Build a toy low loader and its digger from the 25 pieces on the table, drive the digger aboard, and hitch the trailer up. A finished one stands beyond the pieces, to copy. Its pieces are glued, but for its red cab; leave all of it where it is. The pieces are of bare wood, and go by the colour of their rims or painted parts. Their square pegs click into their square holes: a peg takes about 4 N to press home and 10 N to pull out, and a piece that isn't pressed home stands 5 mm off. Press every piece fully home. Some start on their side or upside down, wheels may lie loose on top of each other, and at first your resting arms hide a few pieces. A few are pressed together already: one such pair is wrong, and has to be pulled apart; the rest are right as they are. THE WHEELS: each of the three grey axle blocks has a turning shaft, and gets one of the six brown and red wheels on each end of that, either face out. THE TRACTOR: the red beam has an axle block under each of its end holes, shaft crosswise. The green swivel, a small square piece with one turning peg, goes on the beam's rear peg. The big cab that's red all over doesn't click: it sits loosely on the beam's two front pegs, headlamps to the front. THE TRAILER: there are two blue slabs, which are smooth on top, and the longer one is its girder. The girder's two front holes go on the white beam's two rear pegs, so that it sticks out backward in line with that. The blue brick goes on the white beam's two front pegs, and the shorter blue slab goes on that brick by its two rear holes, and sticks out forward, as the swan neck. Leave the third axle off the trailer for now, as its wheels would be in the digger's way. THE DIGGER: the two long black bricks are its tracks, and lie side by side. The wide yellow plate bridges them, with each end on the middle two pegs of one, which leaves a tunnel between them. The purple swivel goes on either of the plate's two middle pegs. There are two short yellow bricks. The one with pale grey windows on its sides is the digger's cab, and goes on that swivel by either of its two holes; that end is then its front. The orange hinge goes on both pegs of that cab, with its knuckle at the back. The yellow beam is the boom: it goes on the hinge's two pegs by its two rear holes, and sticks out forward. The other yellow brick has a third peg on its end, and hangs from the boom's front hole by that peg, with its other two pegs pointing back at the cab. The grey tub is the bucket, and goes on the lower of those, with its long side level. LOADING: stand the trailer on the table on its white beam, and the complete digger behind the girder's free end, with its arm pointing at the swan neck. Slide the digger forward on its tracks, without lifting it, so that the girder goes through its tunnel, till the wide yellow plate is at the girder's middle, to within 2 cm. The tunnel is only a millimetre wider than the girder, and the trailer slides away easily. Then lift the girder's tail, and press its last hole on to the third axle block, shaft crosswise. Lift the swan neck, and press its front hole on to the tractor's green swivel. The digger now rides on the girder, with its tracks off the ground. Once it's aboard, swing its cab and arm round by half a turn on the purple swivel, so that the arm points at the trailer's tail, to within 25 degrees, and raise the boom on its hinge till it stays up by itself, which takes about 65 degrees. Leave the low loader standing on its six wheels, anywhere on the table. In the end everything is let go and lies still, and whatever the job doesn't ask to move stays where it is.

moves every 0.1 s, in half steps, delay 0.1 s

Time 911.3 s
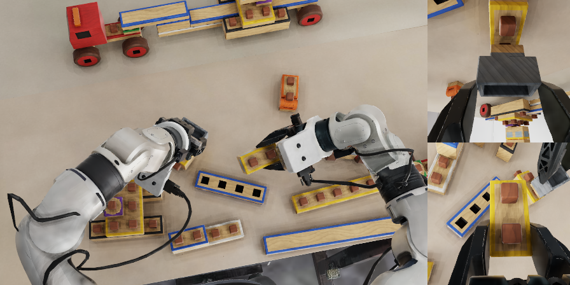C572 R521706314426567495462465586031e572676274 L492715328527587542417498556051e453655276

L506494503
L511486511504500496490
L511484511506500497490
L509484513507498495490
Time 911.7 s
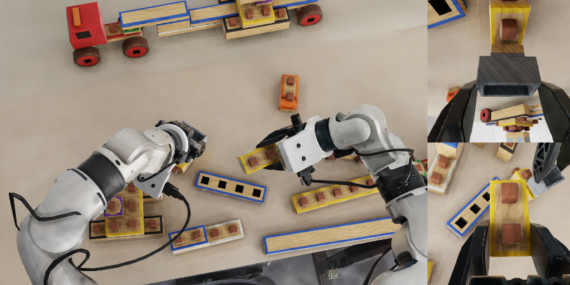C572 R521706314426567495462465586031e572676274 L491716326525588540417498556051e454655276

L509484511507498495490
L509484511507500495490
L509484509505500494490
L509484511507500495490
